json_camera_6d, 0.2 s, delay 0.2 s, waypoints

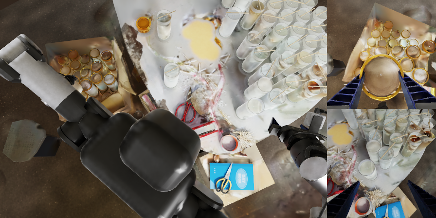R 451 49 738, 18 -52 84, 97 25 -6, 102. L -533 -149 1105, -34 -33 88, 81 -58 10, 67. Camera 1023, 0 -22 -98
{"right": {"position": [0.451, 0.049, 0.738], "rotation": [0.179, -0.820, -0.544, 0.966, 0.250, -0.059], "gripper": 0.102}, "left": {"position": [-0.533, -0.149, 1.105], "rotation": [-0.475, -0.748, -0.463, 0.810, -0.578, 0.102], "gripper": 0.067}}

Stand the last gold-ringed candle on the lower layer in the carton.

{"right": {"position": [0.451, 0.050, 0.737], "rotation": [0.171, -0.821, -0.545, 0.969, 0.241, -0.059], "gripper": 0.103}, "left": {"position": [-0.623, -0.124, 1.171], "rotation": [-0.414, -0.780, -0.470, 0.849, -0.517, 0.111], "gripper": 0.026}}
